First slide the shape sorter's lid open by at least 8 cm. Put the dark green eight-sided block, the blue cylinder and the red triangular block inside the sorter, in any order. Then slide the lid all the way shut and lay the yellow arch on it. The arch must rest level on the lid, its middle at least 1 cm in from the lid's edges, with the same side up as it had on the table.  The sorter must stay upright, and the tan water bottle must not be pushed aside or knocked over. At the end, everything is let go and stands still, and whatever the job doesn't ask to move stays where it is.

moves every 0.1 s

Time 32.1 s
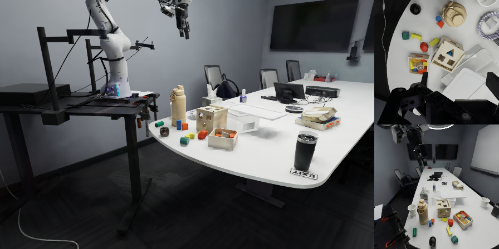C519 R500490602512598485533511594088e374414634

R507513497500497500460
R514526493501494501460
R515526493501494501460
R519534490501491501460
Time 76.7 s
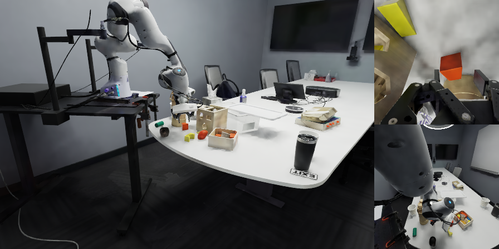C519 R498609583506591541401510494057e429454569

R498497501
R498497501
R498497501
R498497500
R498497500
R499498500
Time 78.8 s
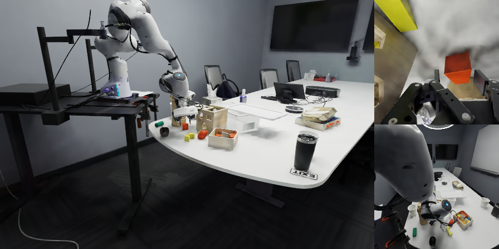C519 R499614588508590543401512493057e432459567

R499513499
R500511498
R500510499
R501510499
R501510499
R501510499
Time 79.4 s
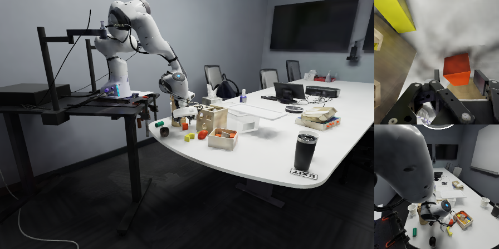C519 R499615588509590542401513493057e432460567

R501509499
R502507498
R503504498
R503502498
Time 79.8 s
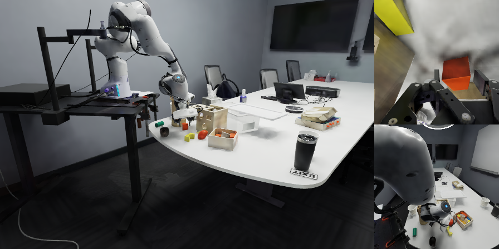C519 R499617588508590542401513492057e432462566

R502500499
hold
hold
hold
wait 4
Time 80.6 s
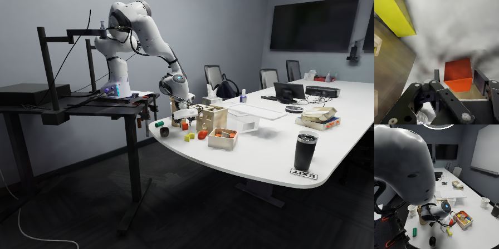C519 R500618587509590542401513493057e433462566

hold
hold
hold
hold
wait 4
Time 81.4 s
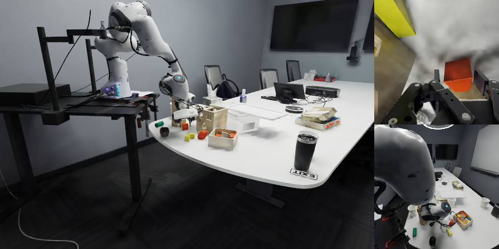C519 R500618587509590542401513493057e433462566

R499499500501500500460
R499499500501500500460
R499499500501500500460
R499499500500500500460
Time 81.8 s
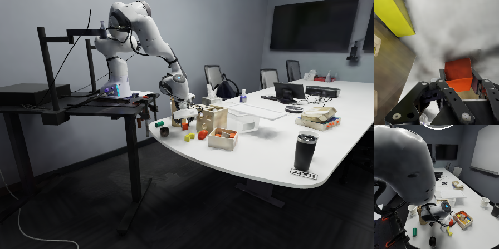C519 R499617588508590542401513493042e433462566

R499499500500500500460
R499499500500500500460
R499499500500500500460
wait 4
R495484494
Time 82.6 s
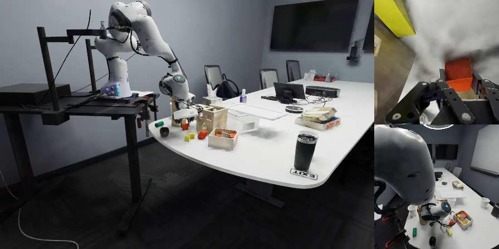C519 R499617588508590542401512493042e432461566

R491470489
R492451480500498500490
R494438474500496500490
R502430470500491501490
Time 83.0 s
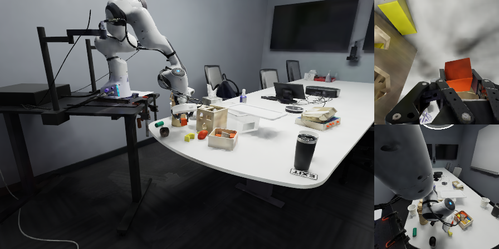C519 R498606582507590543401511492042e427454568

R509427468499487501490
R527433467499482501490
R543439466499480501490
R560448474499478501490
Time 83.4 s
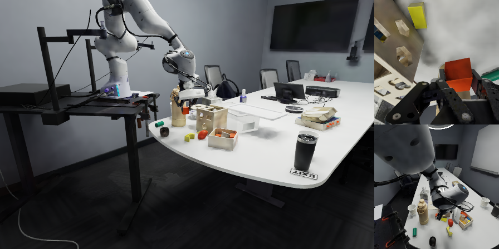C519 R502585572496591542403507477042e424444573

R570456483499477501490
R569467498500479500490
R564477509501481500490
R557485514502483500490
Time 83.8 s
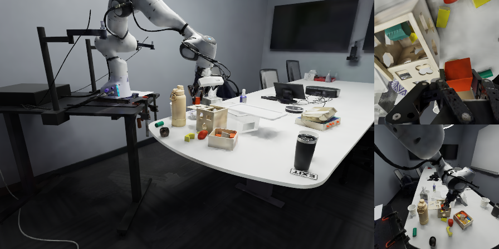C519 R518571571485592537409502458042e432445578

R542495510503488499490
R541497513503489499490
R541498517503488499490
R545496523503487499490
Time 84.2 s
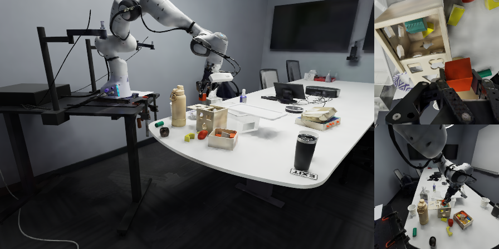C519 R527567576479592534414500448042e439449580

R539498520503489499490
R536513519503489499490
R534529517502489499490
R533539516503489499490
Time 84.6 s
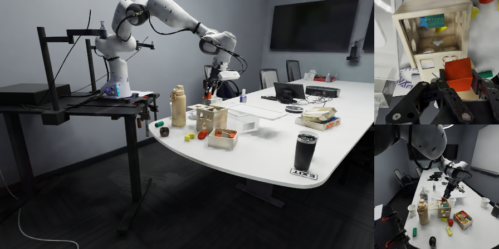C519 R535568582475592531420498440041e445454582

R527536512503491499490
R521537507503493499490
R515534501503495499490
R512532498503496498490
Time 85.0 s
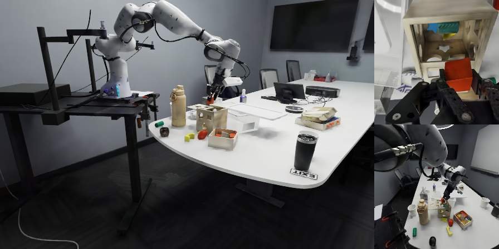C519 R539576585472591530424498435041e451462583

R510529498503496498490
R510527499502496498490
R511524500502497498490
R512522501502497498490
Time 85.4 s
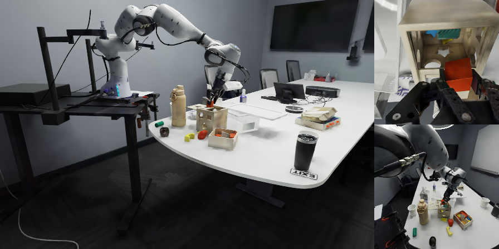C519 R538581585471591530425498434041e452465583

R512522501502497497490
R511522500502497497490
R510522500501497497490
R511520500501497497490
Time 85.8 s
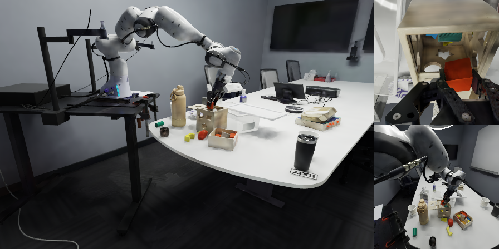C519 R538583585470591530425497433041e453467583

R511517500501498497490e506517498
R512515500502498497490e505516498
R512513501502498497490
R512512503503499497490
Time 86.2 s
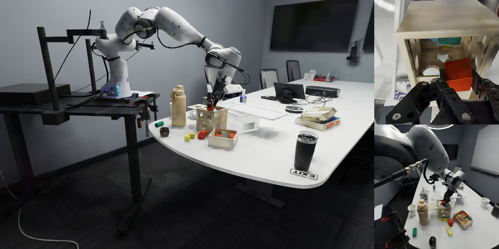C519 R539585584470591528426497433041e454469583

R511511504503499497490
R509510503503499497490
R507507502502499498490
R505504501
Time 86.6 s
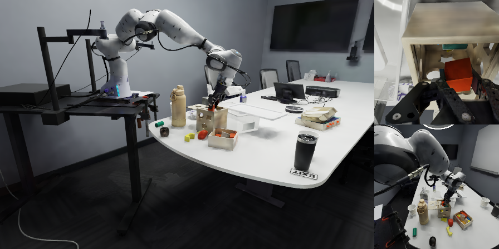C519 R541587585471591530427499432041e455471582

R503501500
hold
R500498500
R499498500
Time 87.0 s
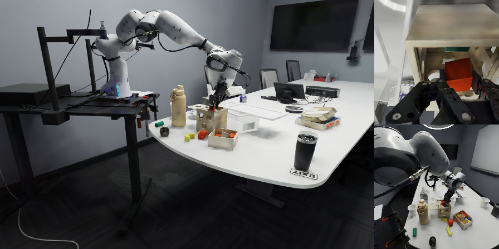C519 R542588585472591531427500432041e455472582

R498499500
R498499500
R498499500
R498499500
R498499500
R498499500
R498499500
R498499500
R498499500
R498499500
R498499500
R498499500
R498499500
R502502500500506500490
R506506500499512500490
R506511502500519500490
R505515504500523500490
R502517506501524500490
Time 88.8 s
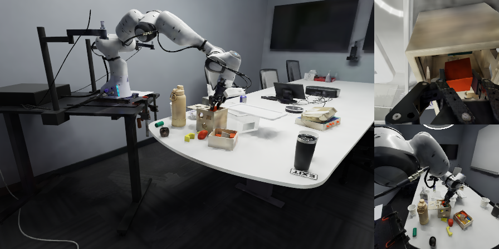C519 R544590585477591533418500443041e454472582

R500518506501524500490
R499517505501518501490
R499516503500512501490
R501513503500507501490
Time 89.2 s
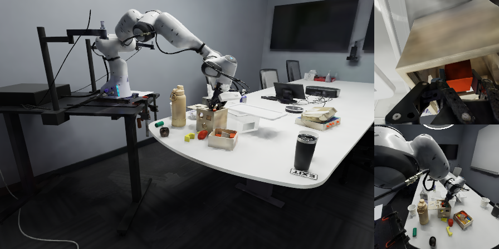C519 R543595586482591536410500456041e453472580

R503511503501505500490
R501508504501504500490
R499507504501503500490
R500506504501503500514
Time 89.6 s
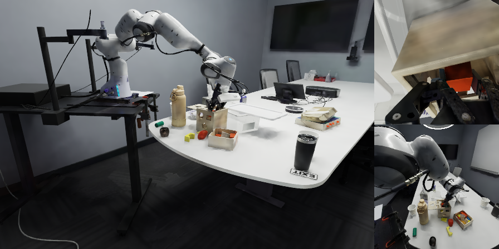C519 R542596587482591536410500457041e453472580

R501504503501503500506
R502503502501503500506
R502502501501503500500
R502502501501503500500
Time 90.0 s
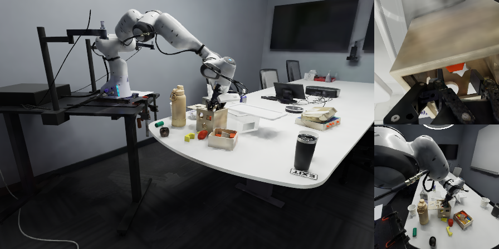C519 R542597587482591536410500457047e453472580

R502502501501503500500
R502502501501503500500
R502502501
R502502501
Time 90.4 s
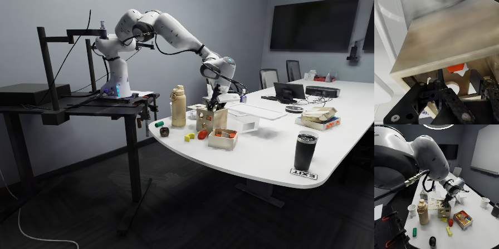C519 R542597587483591537409500459047e453472579

R502502501
R496492503
R490482504
R490469503
